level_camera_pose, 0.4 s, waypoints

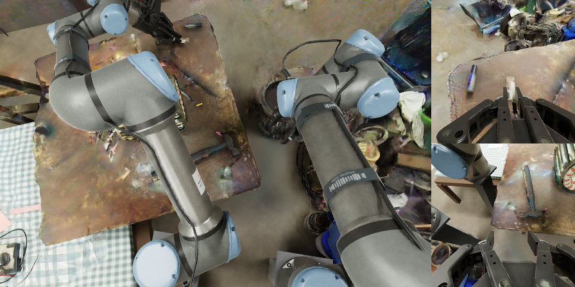R 115 800 300, -54 76 -35, -41 13 90, 60. L -209 918 723, 67 74 1, 2 0 -100, 16. Camera 975, -7 94 32, 100 8 0
R529700325446576465459513590060 L448730431567574501502500400016

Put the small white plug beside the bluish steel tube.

R529700325446576465459512590061 L459736439567574499499500400000
